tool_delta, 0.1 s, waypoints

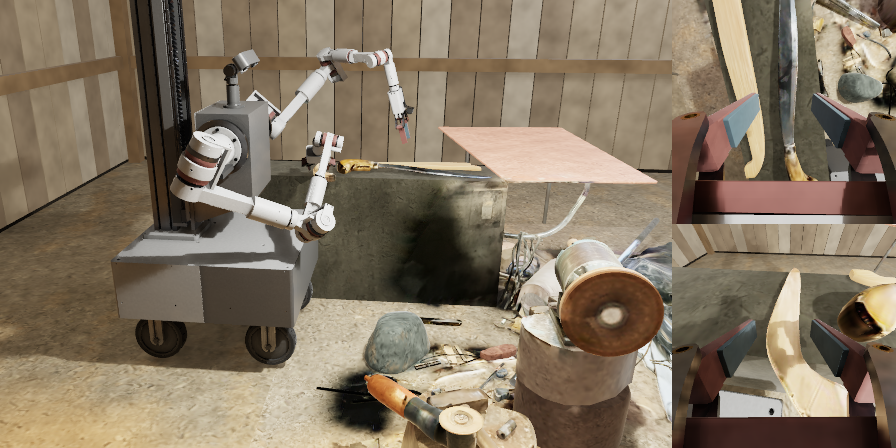R -67 572 2199, -3 53 85, 100 0 3, 61. L 266 466 2220, 26 97 0, -27 7 -96, 59. Camera 1114, 0 34 94, 100 0 0

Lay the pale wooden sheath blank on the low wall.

R522502465500500500501 L500500500501499500501
